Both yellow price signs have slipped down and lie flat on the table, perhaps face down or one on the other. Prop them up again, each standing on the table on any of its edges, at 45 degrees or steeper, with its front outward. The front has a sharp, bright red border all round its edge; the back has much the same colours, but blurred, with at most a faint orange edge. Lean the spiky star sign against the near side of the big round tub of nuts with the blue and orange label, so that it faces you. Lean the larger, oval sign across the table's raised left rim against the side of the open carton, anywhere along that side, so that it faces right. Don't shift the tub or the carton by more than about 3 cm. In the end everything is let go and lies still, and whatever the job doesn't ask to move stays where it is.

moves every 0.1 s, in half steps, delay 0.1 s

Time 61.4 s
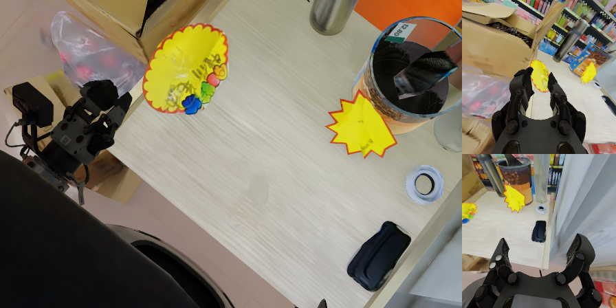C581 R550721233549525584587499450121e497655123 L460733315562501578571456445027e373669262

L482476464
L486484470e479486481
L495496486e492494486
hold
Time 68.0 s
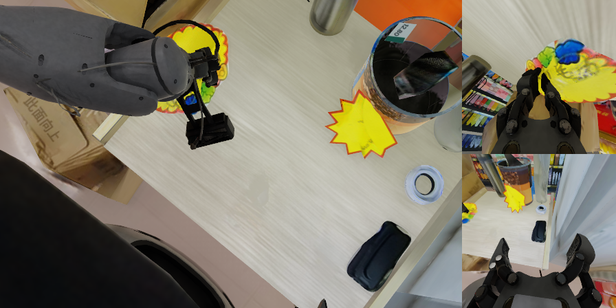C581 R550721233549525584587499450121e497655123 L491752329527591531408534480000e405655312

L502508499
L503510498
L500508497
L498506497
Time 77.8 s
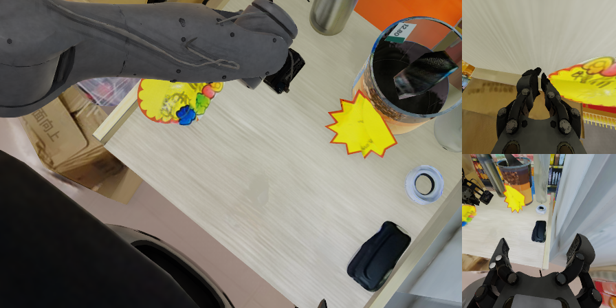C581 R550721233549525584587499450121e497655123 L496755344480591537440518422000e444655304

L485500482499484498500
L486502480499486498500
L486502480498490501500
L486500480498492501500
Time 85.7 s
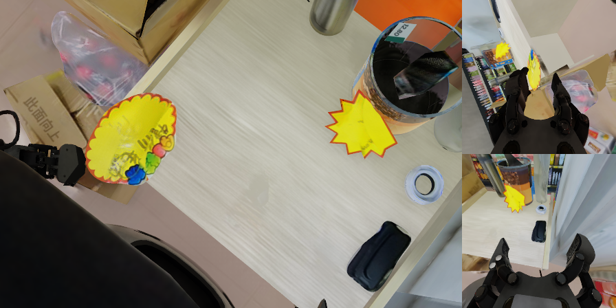C581 R550721233549525584587499450121e497655123 L442748286583556496444583502042e380638314

L536502499e501510494
L536502499
L536502499
L538502498
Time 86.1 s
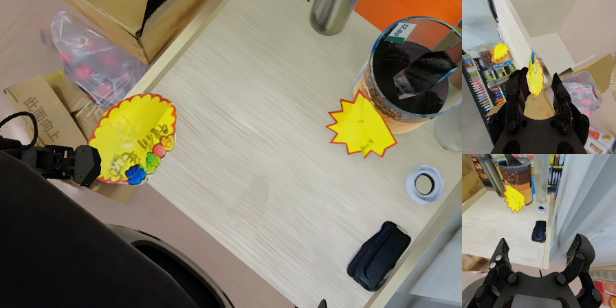C581 R550721233549525584587499450121e497655123 L448750286582557497443582502043e382640313

L538502498
L538502498
L524494500
L511488502
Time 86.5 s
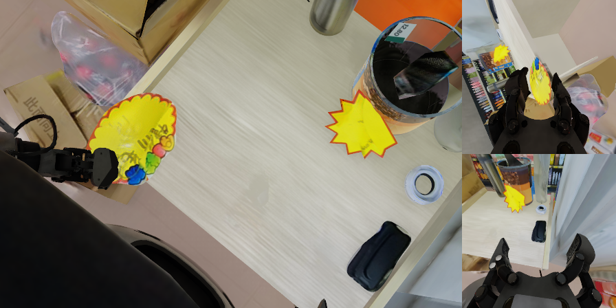C581 R550721233549525584587499450121e497655123 L455750285582557497443582502043e384641314

L504480502
L505470504
L505466504
L505466504e472476495
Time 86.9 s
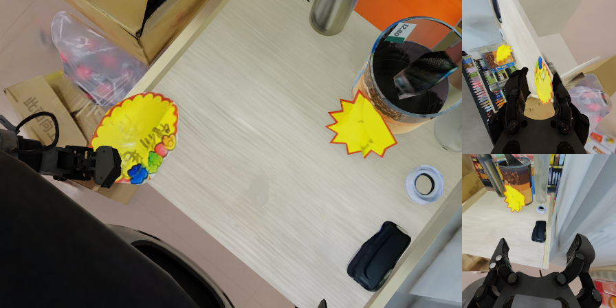C581 R550721233549525584587499450121e497655123 L456746286582557497443582502043e383638315

L507466503e472476495
L509464506
L508478504
L505490504
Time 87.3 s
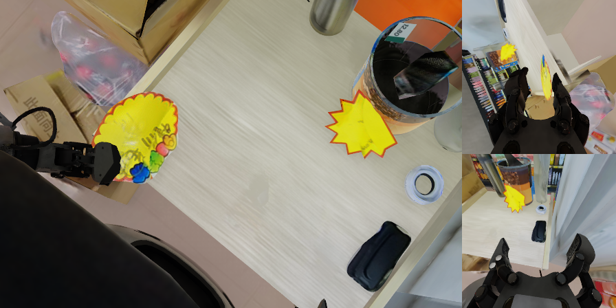C581 R550721233549525584587499450121e497655123 L457740286582557497443582502043e378634314

hold
hold
hold
hold
L501498502500500500460
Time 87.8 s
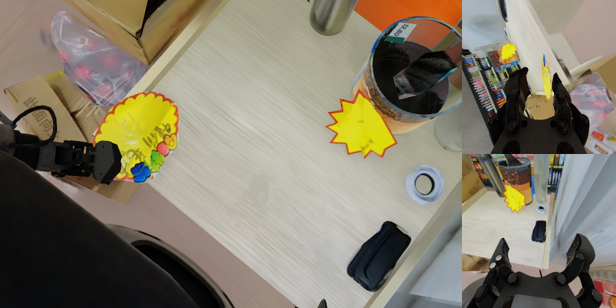C581 R550721233549525584587499450121e497655123 L457739286582557497444582502043e378633314

L504496502499500498460
L505490504499500498469
L505484504500498500488
L508474504
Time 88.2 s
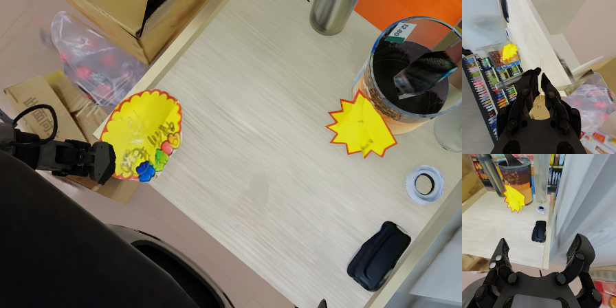C581 R550721233549525584587499450121e497655123 L458738286583556496444583502000e377632314

L512464504
L516456506
L516452506
L511470505
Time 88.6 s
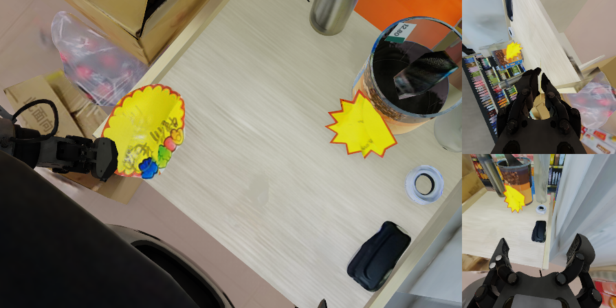C581 R550721233549525584587499450121e497655123 L460731287582557497443582502000e374628314

L505490504
hold
hold
L509500520513504508500
L518498539525510514500
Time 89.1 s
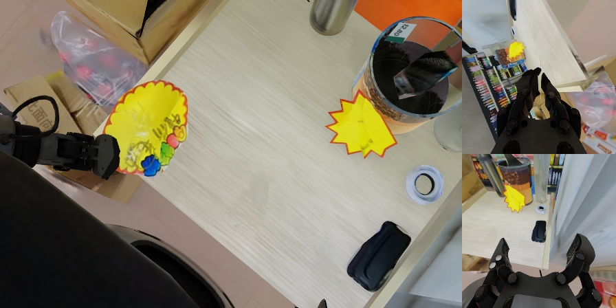C581 R550721233549525584587499450121e497655123 L461729288582558497442582504000e373626313

L527492549530512511500
L526496550531512513500
L525504553529512514500
L528508554529512514500
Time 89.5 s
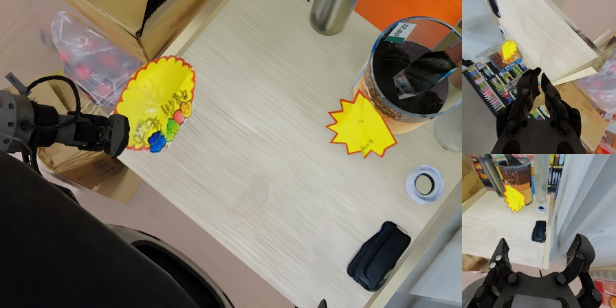C581 R550721233549525584587499450121e497655123 L465730297574567504435572525000e374624315

L524516559530512515500
L524520562531512513500
L521522561531512513500
L516522555528510515500e524516510
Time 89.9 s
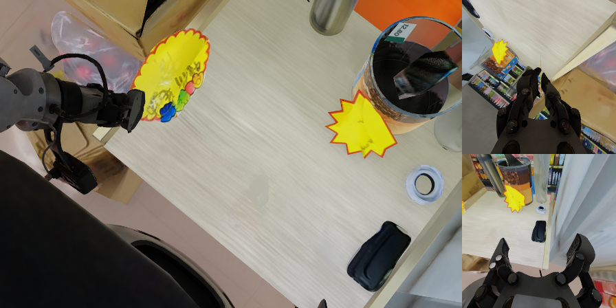C581 R550721233549525584587499450121e497655123 L469734309567573513431556545000e379625318

L510512532517506507500e511512502
L504512524510504503500
L500518524506504505500
L499514523505502504500
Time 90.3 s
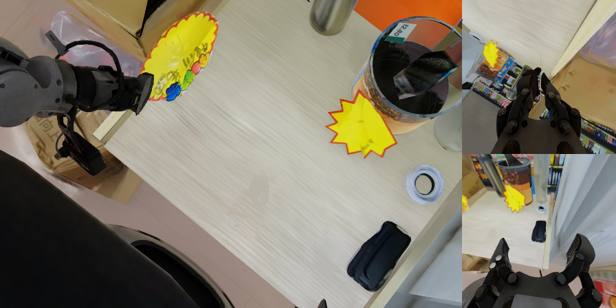C581 R550721233549525584587499450121e497655123 L470736316564575519430546554000e383627319

L498508518
L497508517
L496510515
L497506510
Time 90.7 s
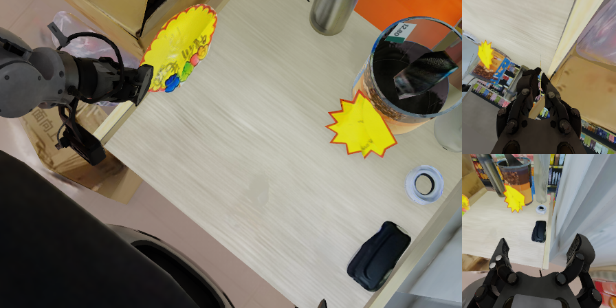C581 R550721233549525584587499450121e497655123 L470738320563575520430545555000e384627319

L496506508
L496506508
L494508509
L493508507
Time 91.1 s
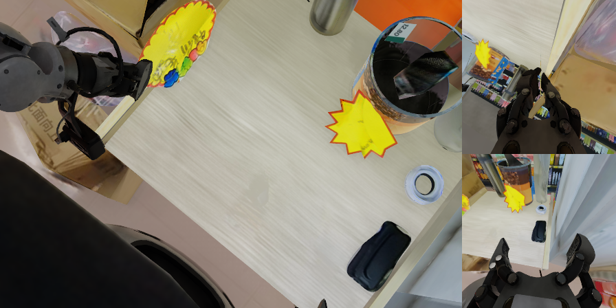C581 R550721233549525584587499450121e497655123 L469739322563575520430545555000e384627319

L493508505
L496506501
L496504501
L496504501
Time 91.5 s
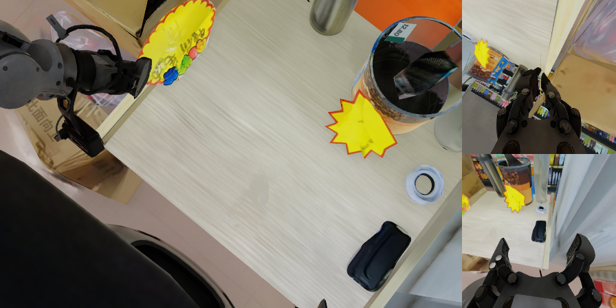C581 R550721233549525584587499450121e497655123 L469740323563575520430545555000e384627319

L496504501
L496504501
L497502500
L497502500
L497502500
L497502500
L497502500
L497502500
hold
L495502503500500503500
L493502505499502506500
L495500506
L495500506498502504500
L496502505
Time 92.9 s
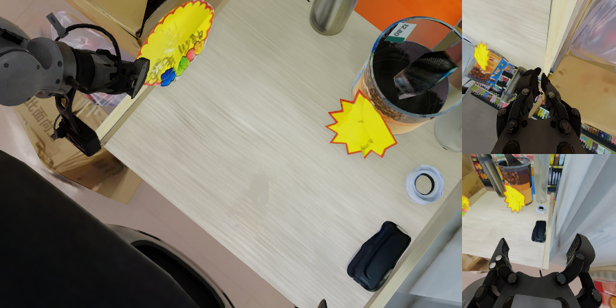C581 R550721233549525584587499450121e497655123 L468740323562577518429544556000e384627320

L497502507
L496502505
L498502504
L498500504
L498500504
L498502504
L498502504
L498500504
L498500504
L498502504
L498502504
L498500504
L496500508501496502500
L492500510
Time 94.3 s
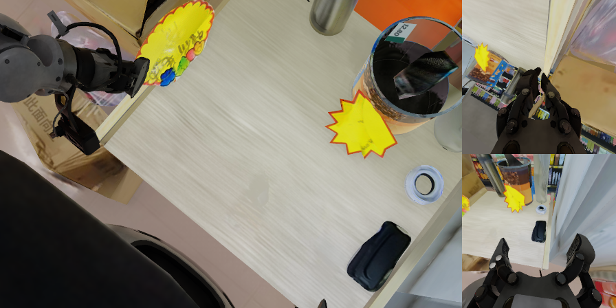C581 R550721233549525584587499450121e497655123 L468740323561577517429543556000e384626320

L492500510
L492500510
L494500509
L494502509
L494502509
L494500509
L494500509
L494502509
L494502509
L494500509
L494500509
L494502509
L494502509
L497502507
L501502502
L500502503
hold
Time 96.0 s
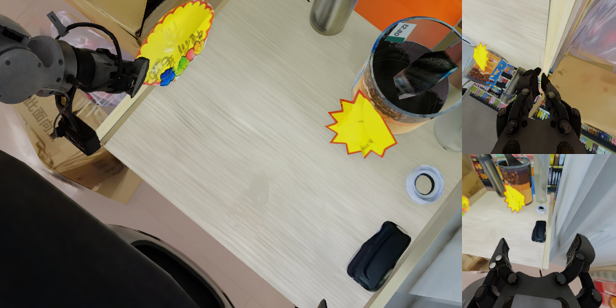C581 R550721233549525584587499450121e497655123 L468741323561578518429543555000e384626320

hold
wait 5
L500500503500500500524
L500500503500500500524
L503498498499502498517
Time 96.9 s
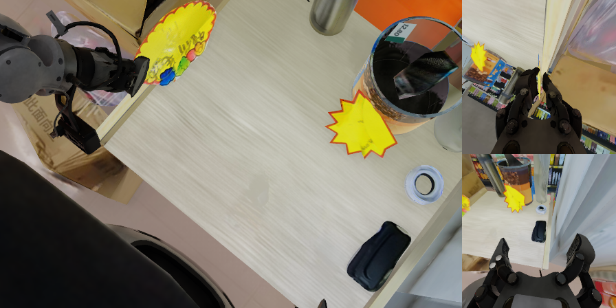C581 R550721233549525584587499450121e497655123 L467741324560578519428542555013e384626320

L505496494
L505496494
L505496494
L507496493
L502492489
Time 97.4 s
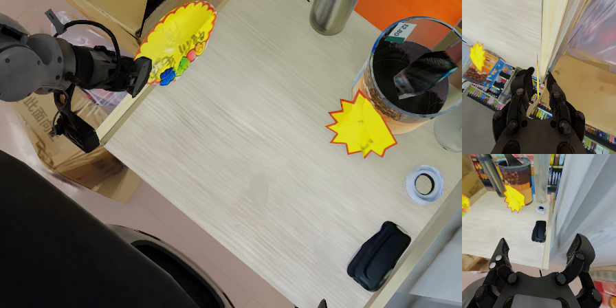C581 R550721233549525584587499450121e497655123 L467741324560578518428542555023e383626320

L496490488
L486482483
L481476479
L472470474
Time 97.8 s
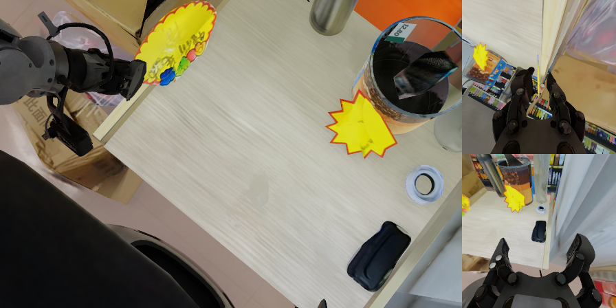C581 R550721233549525584587499450121e497655123 L464739322560578518428543555023e380624318

L466464470
L463456468
L463450465
L482466478
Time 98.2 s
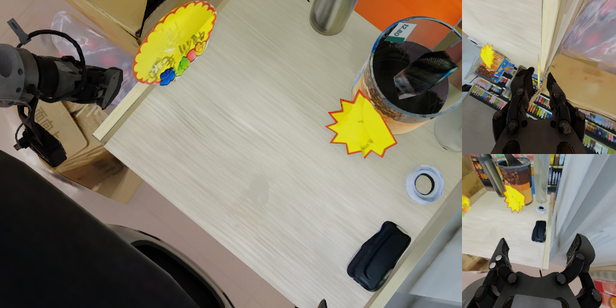C581 R550721233549525584587499450121e497655123 L456732317560578518428542555023e372619314

L499486491
L506494498
L507496495
L507496495
L507496495
L507496495
L507496495
L505496497
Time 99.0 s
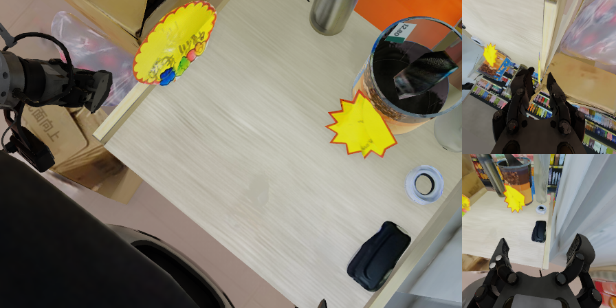C581 R550721233549525584587499450121e497655123 L454729315560578518428543555023e368617311

L504498499
hold
hold
hold
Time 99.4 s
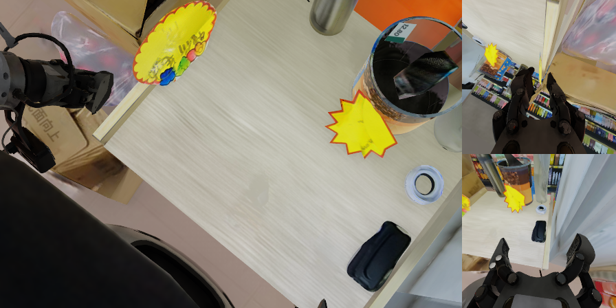C581 R550721233549525584587499450121e497655123 L454729315560578518428543555023e368617311

hold
hold
hold
hold
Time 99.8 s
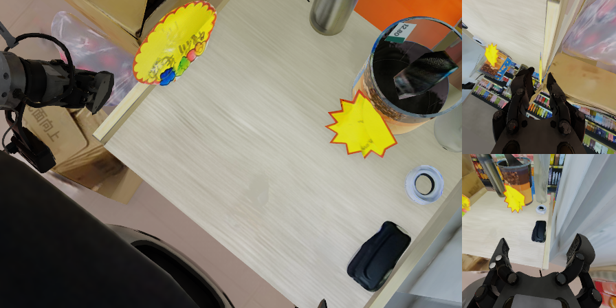C581 R550721233549525584587499450121e497655123 L454729315561578518429543555023e368617311

hold
hold
hold
hold
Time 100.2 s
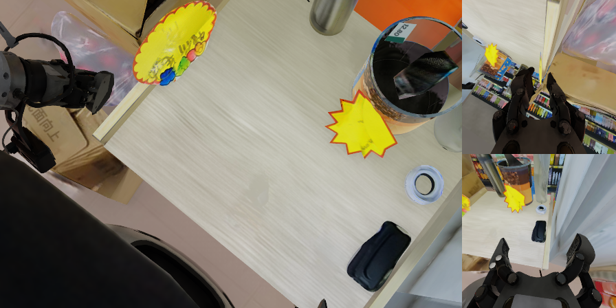C581 R550721233549525584587499450121e497655123 L454729315560578518429543555023e368617311

hold
hold
hold
hold
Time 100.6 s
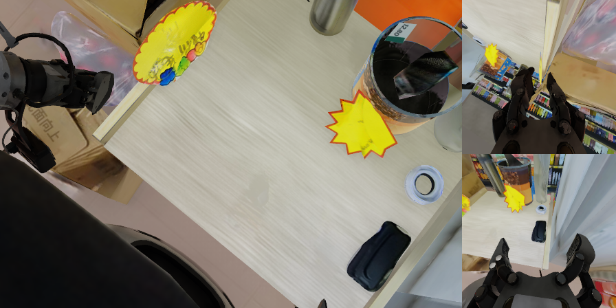C581 R550721233549525584587499450121e497655123 L454729315560578518429543555023e368617311

done
